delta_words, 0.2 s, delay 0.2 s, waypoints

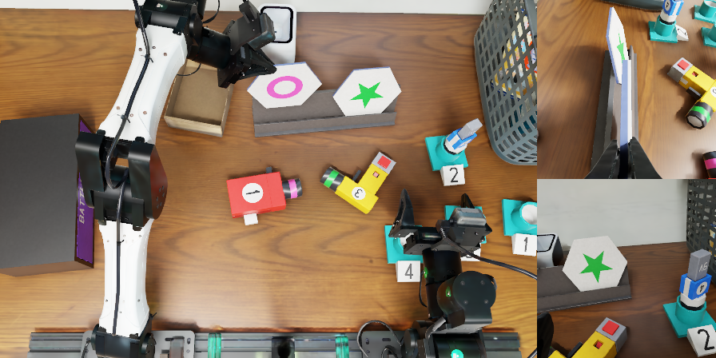R 290 718 216, 4 8 100, 100 4 -4, 98. L 12 703 456, 85 53 2, 10 -12 -99, 7. Camera 900, 2 94 33, 100 -2 0

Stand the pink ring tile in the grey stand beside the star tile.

R right 0 L right 6 down 27 away 12 tipnear 1 tipleft 1 close 7
